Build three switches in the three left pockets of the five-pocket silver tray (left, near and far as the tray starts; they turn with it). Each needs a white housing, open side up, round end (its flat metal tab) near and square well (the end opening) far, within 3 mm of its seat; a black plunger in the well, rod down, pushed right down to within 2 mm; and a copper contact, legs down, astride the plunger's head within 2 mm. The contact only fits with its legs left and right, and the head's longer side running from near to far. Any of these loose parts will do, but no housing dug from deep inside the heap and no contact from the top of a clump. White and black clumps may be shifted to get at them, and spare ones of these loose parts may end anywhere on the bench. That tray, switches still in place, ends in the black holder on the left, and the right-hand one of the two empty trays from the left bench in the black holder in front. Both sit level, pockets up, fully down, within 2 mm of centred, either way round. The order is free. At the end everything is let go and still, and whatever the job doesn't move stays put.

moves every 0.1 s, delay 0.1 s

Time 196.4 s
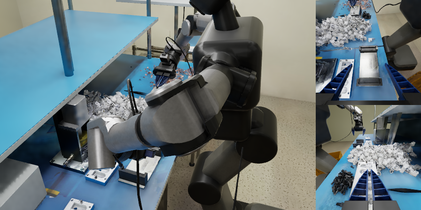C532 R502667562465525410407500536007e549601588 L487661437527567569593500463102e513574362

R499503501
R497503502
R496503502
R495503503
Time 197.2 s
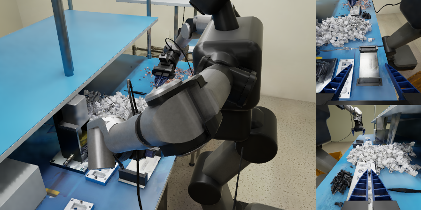C532 R501667563465524409407500536007e549604587 L487661437527567569593500463102e513574362

R503503500
R505503499
R505502499
R506502499
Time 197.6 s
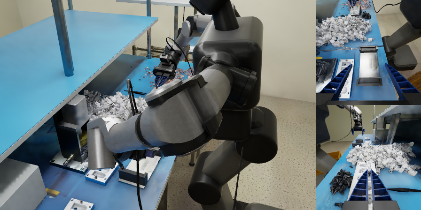C532 R502667562464524410407499537007e550602588 L487661437527567569593500463102e513574362

R504503500
R503503500
R501503501e504501501
R500503502e503502501
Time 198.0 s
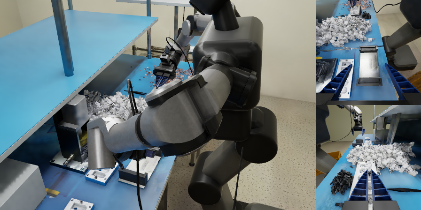C532 R502667562465525410407500536007e550601589 L487661437527567569593500463102e513574362

R500503502
R500503501
R500503501
R500503501
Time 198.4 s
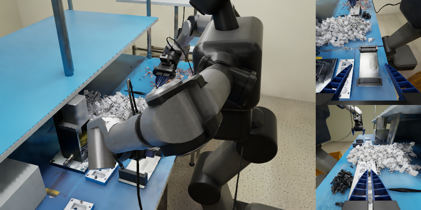C532 R502667562465524410407500536007e551602589 L487661437527567569593500463102e513574362

R500503501
R500503501
R500502501
R500502501
R500498501
R500494501
R500491501
R500489501
R499490500
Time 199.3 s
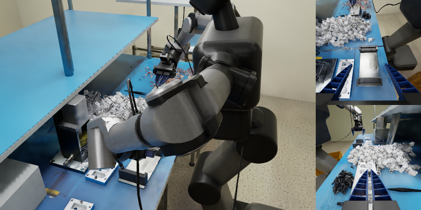C532 R502666562465526410407500536007e551599590 L487661437527567569593500463102e513574362

R499492500
R498495497
R497497494
R494497489
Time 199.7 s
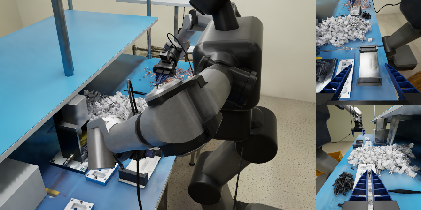C532 R502664561465526410407500537007e551595591 L487661437527567569593500463102e513574362

R493497485
R495498488
R497498494
R498500498
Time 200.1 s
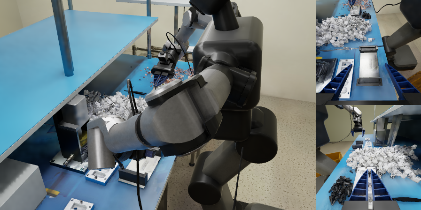C532 R500664557465526410407500536007e550593591 L487661437527567569593500463102e513574362

R499501499
R499503500
R499505501
R499505500
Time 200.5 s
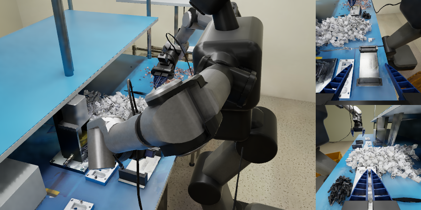C532 R500665556465526410407500536007e550594590 L487661437527567569593500463102e513574362

R500505499
R501503499
R501502500
R501502500
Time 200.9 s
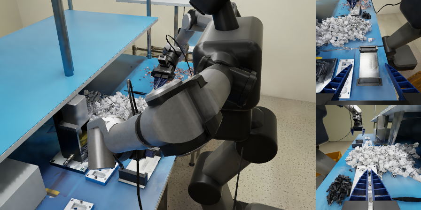C532 R500667556465526410407500536007e550596590 L487661437527567569593500463102e513574362

R501503500
R499503501
R497503501
R496502502
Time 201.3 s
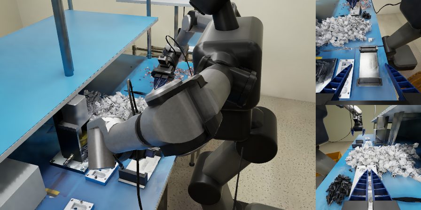C532 R500667556465525410407500536007e550597590 L487661437527567569593500463102e513574362

R495502502
R495502502
R495502502
R498502501
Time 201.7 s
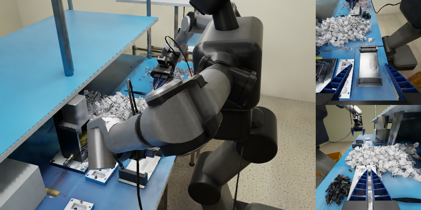C532 R499667556466525409407501536007e549598589 L487661437527567569593500463102e513574362

R501502501
R503502500
R504501499
R505501499
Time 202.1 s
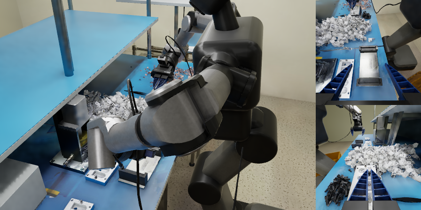C532 R499667556464525410407500537007e550597589 L487661437527567569593500463102e513574362

R506501499
R504502499
R503502500
R501502500
